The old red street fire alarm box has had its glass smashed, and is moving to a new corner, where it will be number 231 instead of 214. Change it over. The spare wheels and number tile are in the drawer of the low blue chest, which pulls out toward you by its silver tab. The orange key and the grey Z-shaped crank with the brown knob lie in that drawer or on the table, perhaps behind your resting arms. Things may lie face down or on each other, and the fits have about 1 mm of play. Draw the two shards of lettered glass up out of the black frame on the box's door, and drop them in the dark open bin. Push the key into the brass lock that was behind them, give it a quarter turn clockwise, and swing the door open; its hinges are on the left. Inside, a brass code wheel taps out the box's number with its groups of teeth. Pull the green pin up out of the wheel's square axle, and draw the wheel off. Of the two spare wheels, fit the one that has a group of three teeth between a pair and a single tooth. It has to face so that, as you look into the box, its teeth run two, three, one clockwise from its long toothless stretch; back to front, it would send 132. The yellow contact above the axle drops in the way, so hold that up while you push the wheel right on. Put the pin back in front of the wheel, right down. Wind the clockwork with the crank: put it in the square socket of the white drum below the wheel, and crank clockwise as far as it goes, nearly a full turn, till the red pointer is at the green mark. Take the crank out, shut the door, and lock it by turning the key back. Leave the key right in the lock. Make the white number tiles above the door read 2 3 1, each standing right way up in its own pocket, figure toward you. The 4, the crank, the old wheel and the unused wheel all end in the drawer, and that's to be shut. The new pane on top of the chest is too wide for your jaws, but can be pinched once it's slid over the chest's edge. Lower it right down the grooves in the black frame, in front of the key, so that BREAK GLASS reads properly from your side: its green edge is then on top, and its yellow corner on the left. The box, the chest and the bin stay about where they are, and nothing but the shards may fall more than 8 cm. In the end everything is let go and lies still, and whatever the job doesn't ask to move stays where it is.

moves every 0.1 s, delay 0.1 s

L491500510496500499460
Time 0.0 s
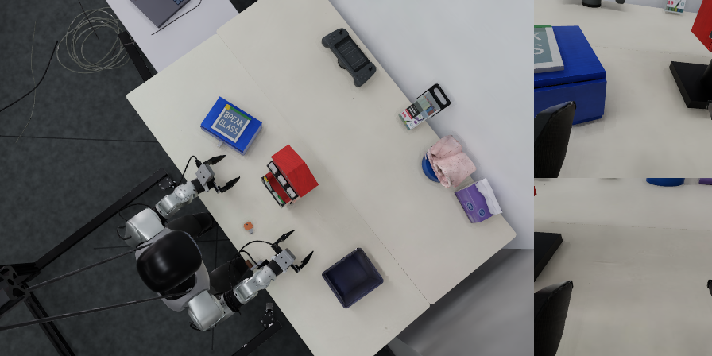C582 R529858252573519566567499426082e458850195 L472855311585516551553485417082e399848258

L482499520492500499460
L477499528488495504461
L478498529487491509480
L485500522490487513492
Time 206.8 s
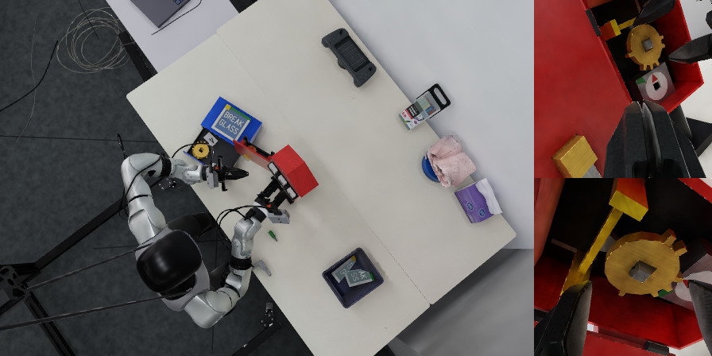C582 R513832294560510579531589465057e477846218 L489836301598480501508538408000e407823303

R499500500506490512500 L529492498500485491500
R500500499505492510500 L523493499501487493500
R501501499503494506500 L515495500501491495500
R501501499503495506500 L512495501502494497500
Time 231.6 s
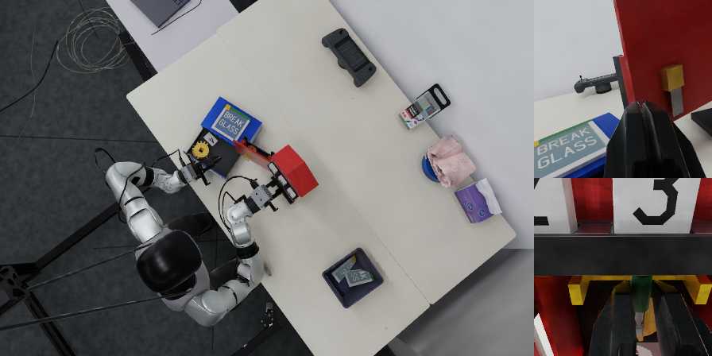C582 R515821296580501559559501420011e488835228 L464840316588478541545519413000e393821298

R504504504
R505505504501500500491
R503503503
R502502502
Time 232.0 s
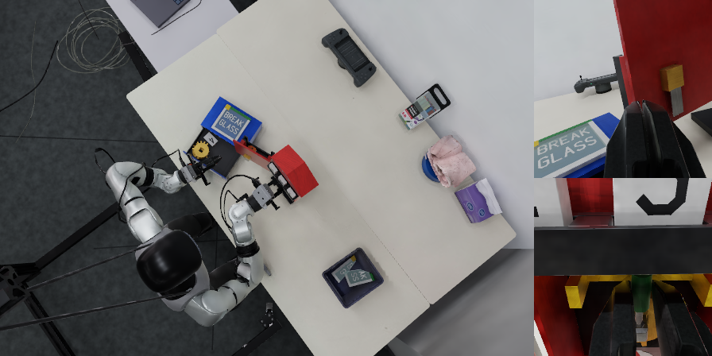C582 R516822297580500559559502420011e488835228 L464840316588478541545519413000e393821298

hold
hold
hold
hold
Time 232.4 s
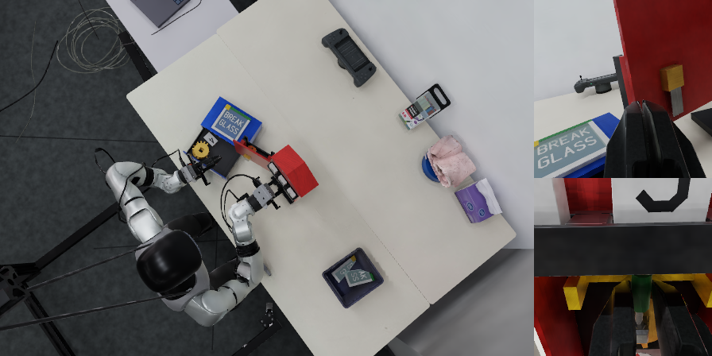C582 R516822297580500559559502420011e488835228 L464840316588478541545519413000e393821298

R500501500499500500491
R500501500498500500491
hold
R500501500
R500501501
R500502501
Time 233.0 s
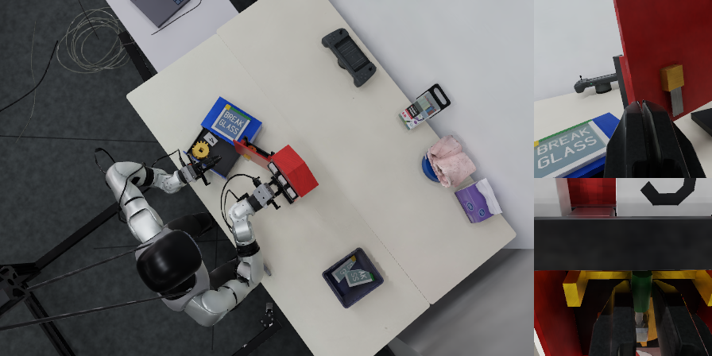C582 R516823297580501559559501420011e488835228 L464840316588478541545519413000e393821298

R500503500
R500503500
R500504500
R500504500
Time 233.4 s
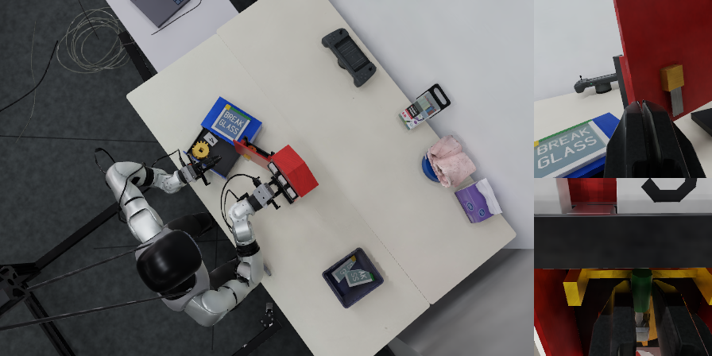C582 R516823297580501560560501420011e488835228 L464840316588478541545519413000e393821298

R501504499
R500505499
R500507500
R500508500
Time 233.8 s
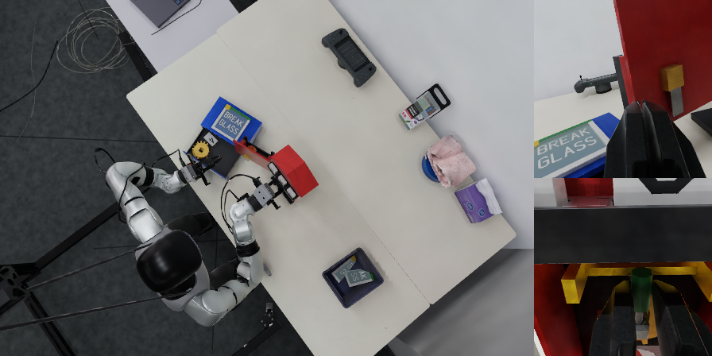C582 R516824297581501559559502419011e488836228 L464840316588478541545519413000e393821298

R500508500
R499508500
R499507500
R499507500
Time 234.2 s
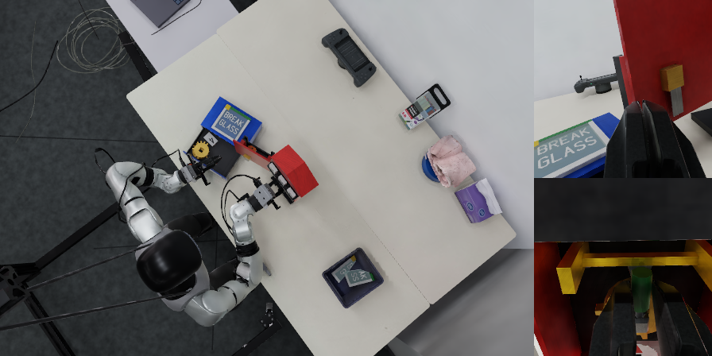C582 R517826297581501559559502419011e487836227 L464840316588478541545519413000e393821298

R499507500
R499506500
R499505500
R499504500
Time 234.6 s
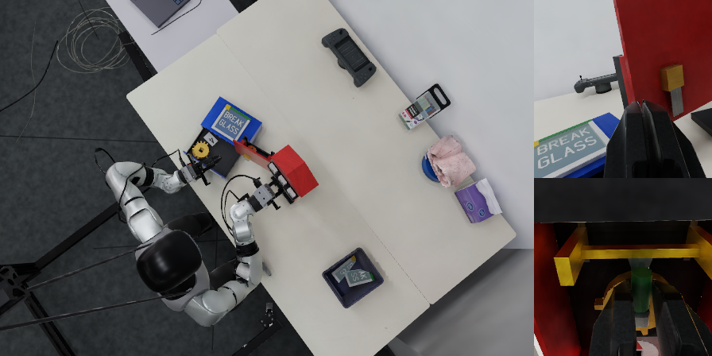C582 R517827297581501559559502419011e487837227 L464840316588478541545519413000e393821298

R499504500
R499504500
R499503500
R500503500
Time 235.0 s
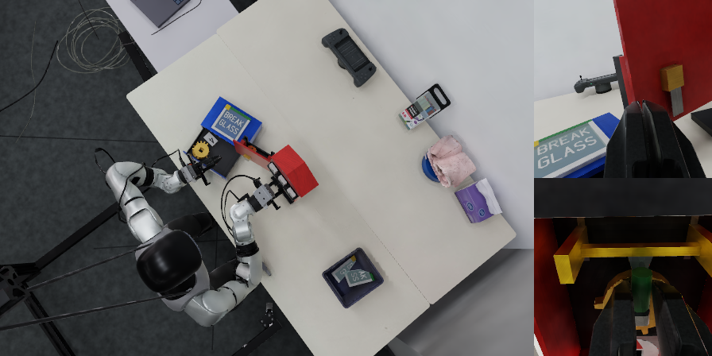C582 R517827297581500559559502419011e487837227 L464840316588478541545519413000e393821298

R500500500500500500491
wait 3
R500500500500500500520
R500500500500500500520
R500499500500500500514
R501498500
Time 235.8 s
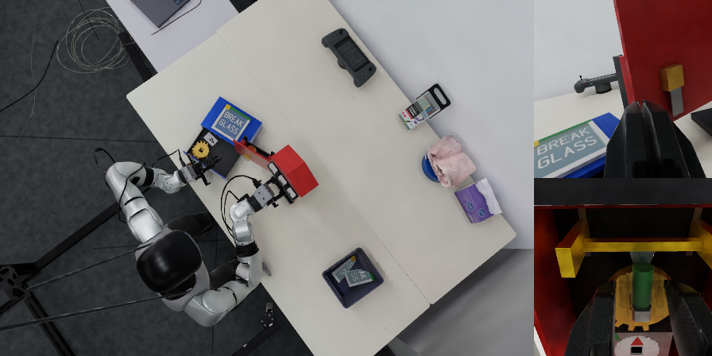C582 R516828297580501560560501420029e487837227 L464840316588478541545519413000e393821298

R501498500
R501498500
R501498500
R501498500
hold
R496499496
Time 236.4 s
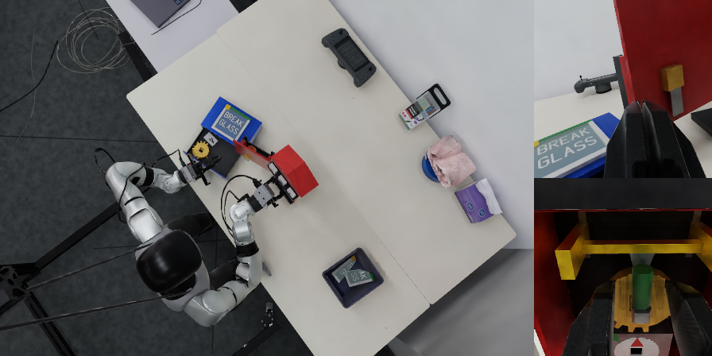C582 R516827297580501559559501420029e487837227 L464840316588478541545519413000e393821298

R491500493
R487500490
R486502490
R485501490
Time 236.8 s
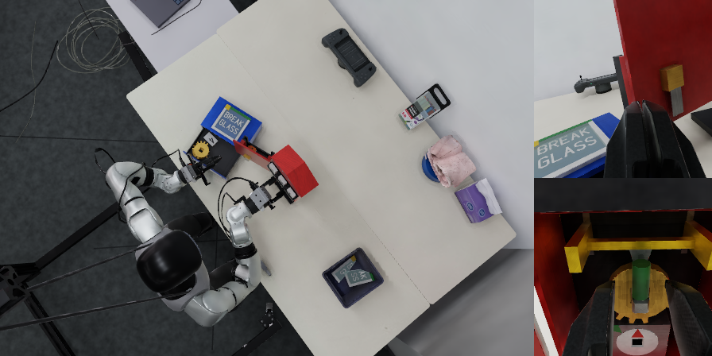C582 R513826295580500560560502420029e486838225 L464840316588478541545519413000e393821298

R486502490
R489508484495493500500
R493514478492487500500
R493518475489482501500e511505456
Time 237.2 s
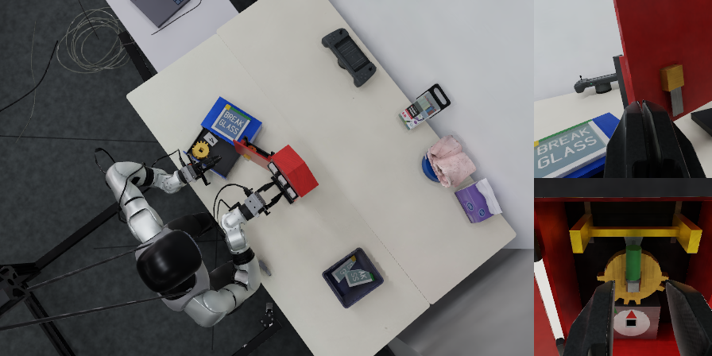C582 R510828290579501562562499421029e486840221 L464840316588478541545519413000e393821298

R489517477490480503500e509501455
R490516476490480503500
R491515475490480502500
R491516475490479503500
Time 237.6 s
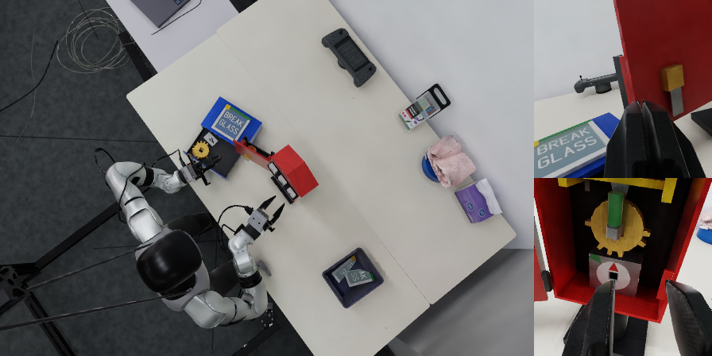C582 R508835279560514579580489441029e491838202 L464840316588478541545519413000e393821298

R491516475490480503500
R491515475491480503500
R491515475491480503500
R493514475491481503500
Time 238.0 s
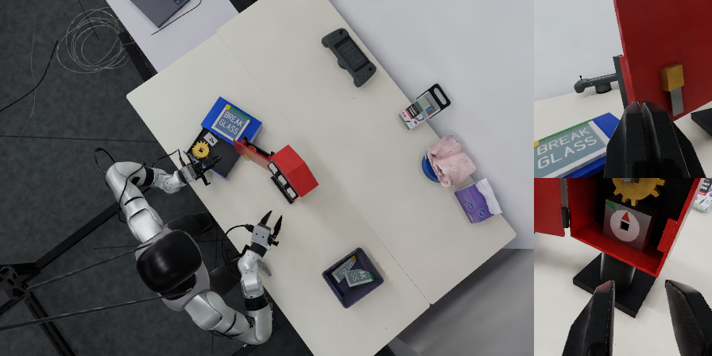C582 R506842269539527588592484464029e493829185 L464840316588478541545519413000e393821298

R493514475491481503500
R495514474491482503500
R497516473490482502500
R498515473490482501500
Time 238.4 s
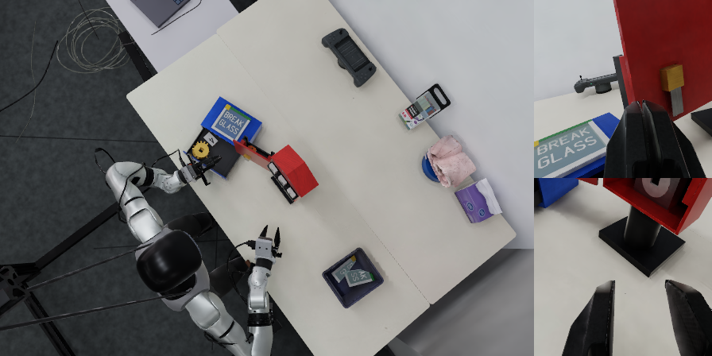C582 R503848260516540590598486489029e492818175 L464840316588478541545519413000e393821298

R498515473490482501500
R499516471490482500500
R499517471490482500500
R500518470489482500500
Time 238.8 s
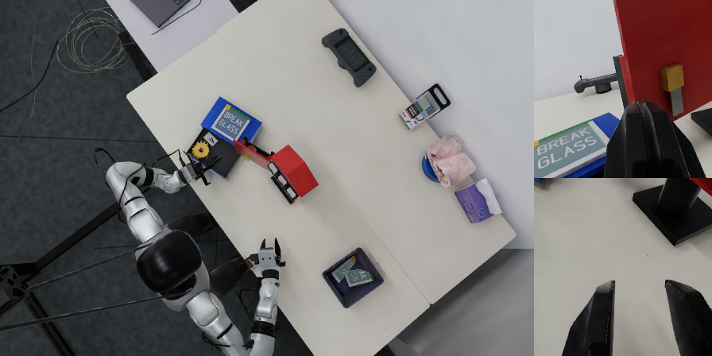C582 R501854251494550586598488514029e491810172 L464840316588478541545519413000e393821298

R500518469488483500500
R499520467487483501500
R498521466487483501500
R501515476491489501500
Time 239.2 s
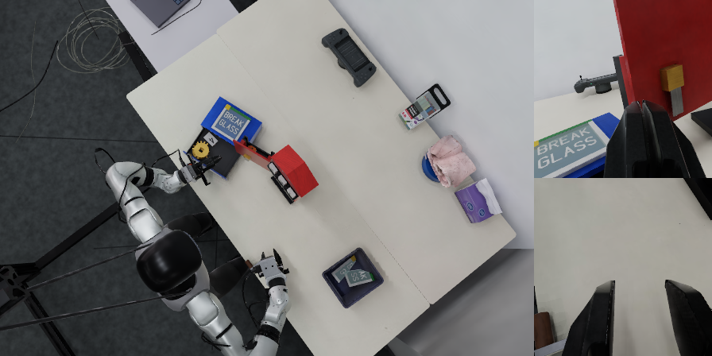C582 R500859241475560576593492537029e491808172 L464840316588478541545519413000e393821298

R501513478492490500500
R500512479492490501500
R500513478492490500500
R501510484494495500500
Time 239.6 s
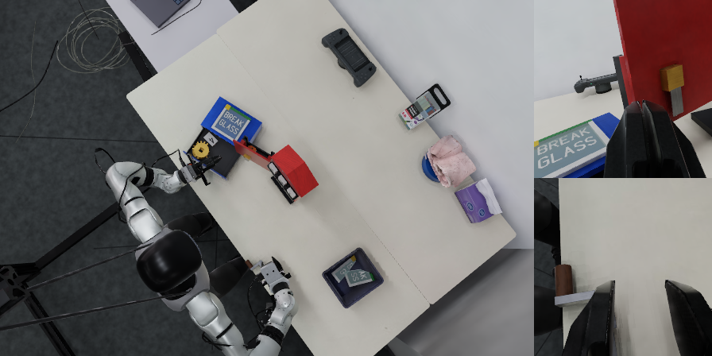C582 R499863235465565567586495550029e492809172 L464840316588478541545519413000e393821298

R501509486495496500500
R501508487495496501500
R502507487495496501500
R502507487495496501500
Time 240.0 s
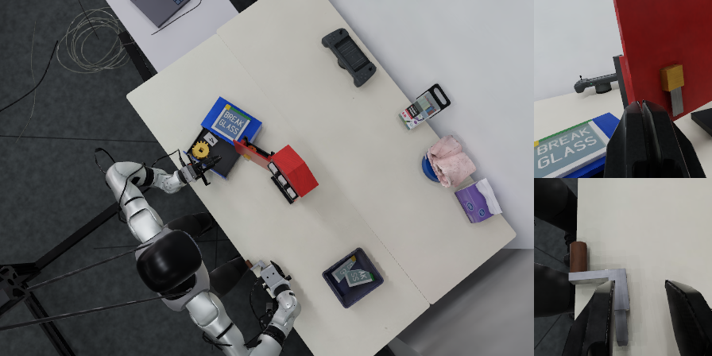C582 R499865232460567562582498557029e492810173 L464840316588478541545519413000e393821298

R502507487495497500500
R502507487495497500500
R502506488496497500500
R502504491497499500500
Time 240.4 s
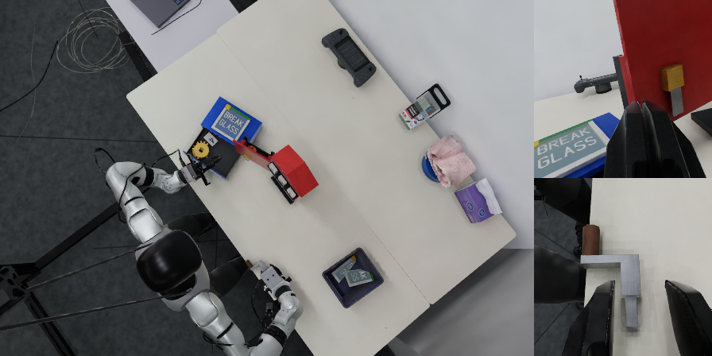C582 R499866229456570557579500562029e492811173 L464840316588478541545519413000e393821298

R502503494
R502502495
R502502495
R503502495
R503502495
R502502495
